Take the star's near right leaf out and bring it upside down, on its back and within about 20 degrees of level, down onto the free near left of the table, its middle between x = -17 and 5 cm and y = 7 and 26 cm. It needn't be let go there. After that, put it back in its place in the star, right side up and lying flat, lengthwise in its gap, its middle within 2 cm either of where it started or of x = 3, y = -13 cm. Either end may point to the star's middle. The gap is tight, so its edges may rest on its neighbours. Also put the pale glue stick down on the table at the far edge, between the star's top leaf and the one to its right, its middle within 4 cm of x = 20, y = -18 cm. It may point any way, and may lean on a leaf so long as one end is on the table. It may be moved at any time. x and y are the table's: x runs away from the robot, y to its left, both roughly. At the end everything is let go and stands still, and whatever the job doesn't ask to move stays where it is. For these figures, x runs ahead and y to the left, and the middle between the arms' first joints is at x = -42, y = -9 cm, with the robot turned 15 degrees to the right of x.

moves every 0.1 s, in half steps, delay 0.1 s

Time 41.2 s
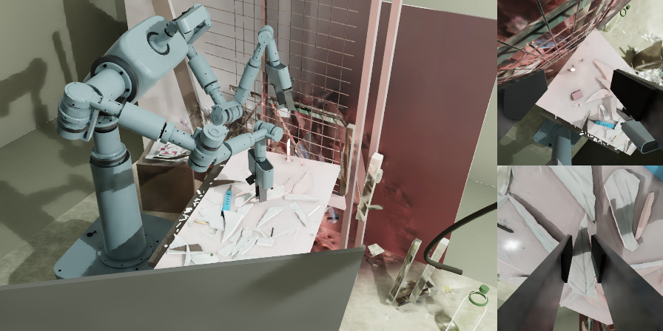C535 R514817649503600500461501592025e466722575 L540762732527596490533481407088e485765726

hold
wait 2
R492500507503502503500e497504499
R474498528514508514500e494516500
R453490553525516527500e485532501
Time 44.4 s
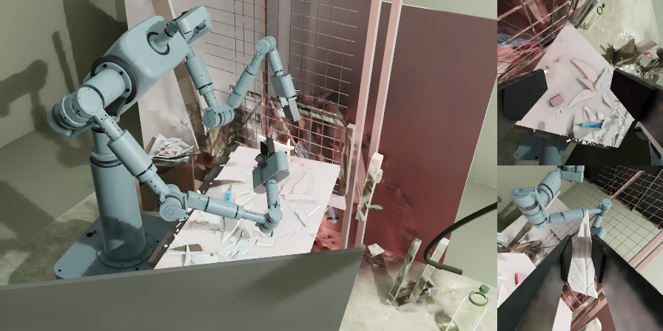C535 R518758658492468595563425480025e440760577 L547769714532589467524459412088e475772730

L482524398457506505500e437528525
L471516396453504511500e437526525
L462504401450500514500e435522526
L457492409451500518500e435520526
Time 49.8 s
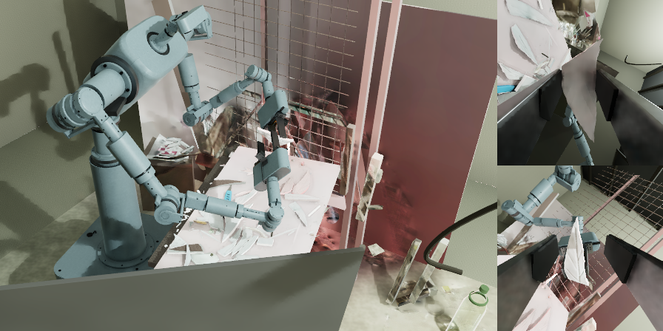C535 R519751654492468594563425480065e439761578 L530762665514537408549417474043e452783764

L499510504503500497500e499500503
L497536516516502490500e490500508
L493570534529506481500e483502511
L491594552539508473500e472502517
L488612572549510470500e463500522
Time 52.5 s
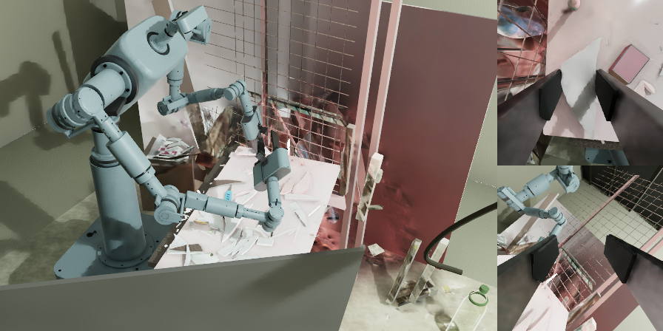C535 R519751654492468594563425480065e439761578 L515819735527596494477500403043e425780779

L499508498
L500508500
L498508501
L498506501
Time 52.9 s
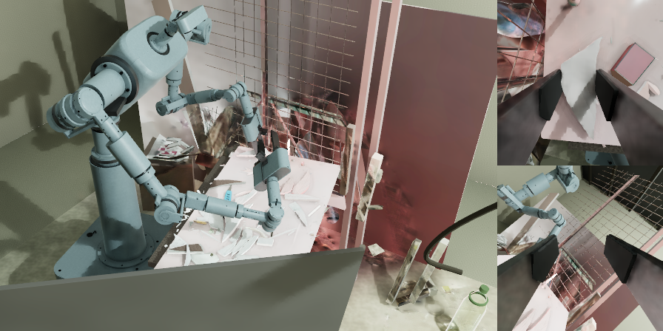C535 R519751654492468594563425480065e439761578 L515821735527596494477500403043e424780778

L500506500
L500506500
L500506500e493500488
L501506502e493500486
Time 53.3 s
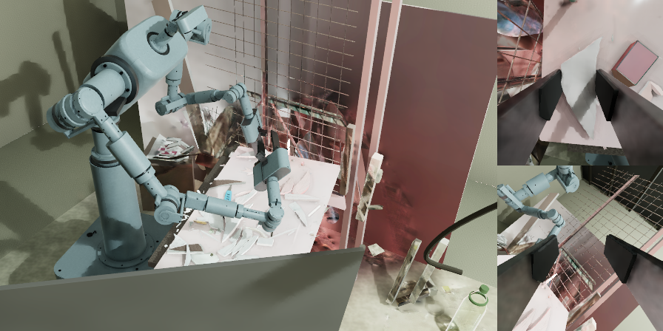C535 R519751654492468594563425480065e439761578 L515822735527596494477500403043e423780778

L500504500
L500504500
L498504501
L498504501
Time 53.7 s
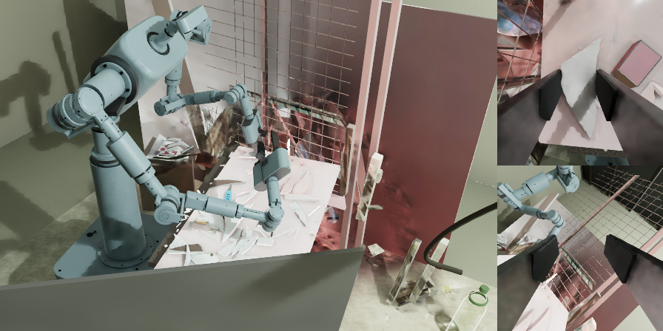C535 R519751654492468594563425480065e439761578 L515823735527596494477500403043e422780777

L500506500
L500506500
L500504500
L498504501
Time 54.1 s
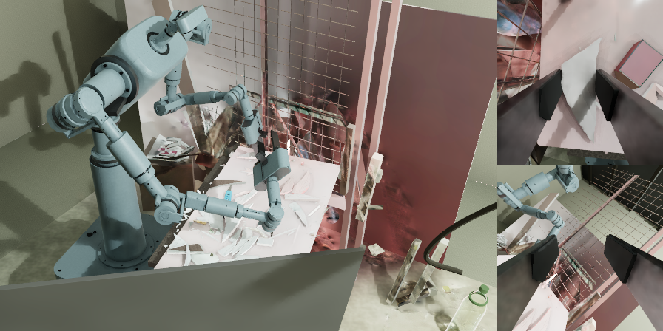C535 R519751654492468594563425480065e439761578 L515824735527596494477500403043e421780777

Le494500489
Le496500489
hold
hold
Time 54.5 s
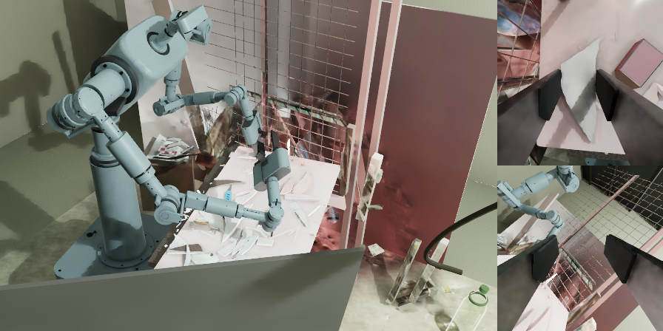C535 R519751654492468594563425480065e439761578 L515824735527596494477500403044e420780775

hold
hold
L500496500
L500492500
L502484499
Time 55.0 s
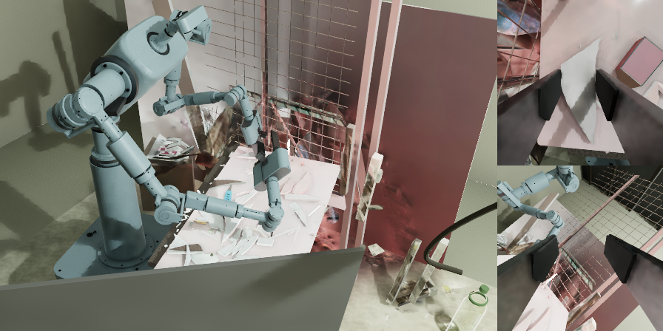C535 R519751654492468594563425480065e439761578 L514824735526596494477500403044e421780775

L501480497
L501478497
L502478499
L502482499
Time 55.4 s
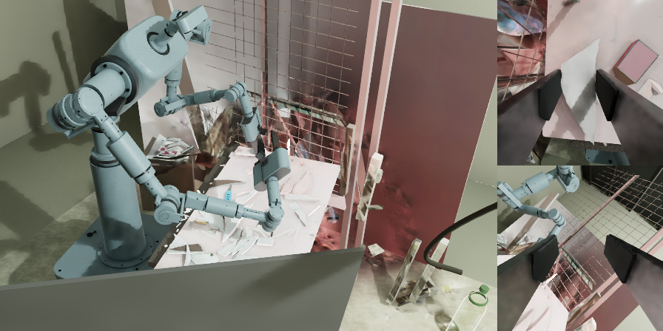C535 R519751654492468594563425480065e439761578 L514821736526596494477501403044e422780775

L502486499
L502494499
hold
hold
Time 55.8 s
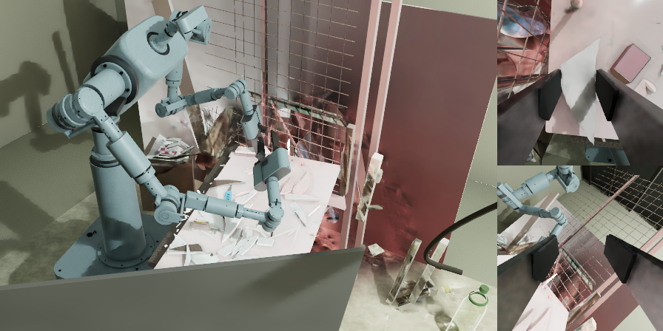C535 R519751654492468594563425480065e439761578 L514818736526596494477501403044e423781774

hold
L501498491496496501500e504502494
L508494469486490503500e510504486
L519488440472484504500e517506477
L526480412460478506500e525508468
L529466392452474509500e532508459
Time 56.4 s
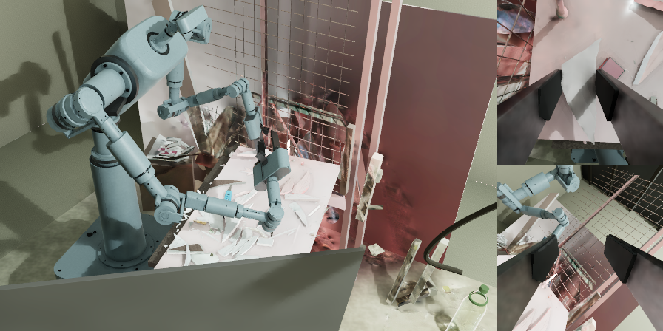C535 R519751654492468594563425480065e439761578 L516816728525596485484489402044e425781771

L534446377443470514500e537508450
L535426368437470521500e544506446
L537408366436472523500e545504443
L534392371434474524500e542500445
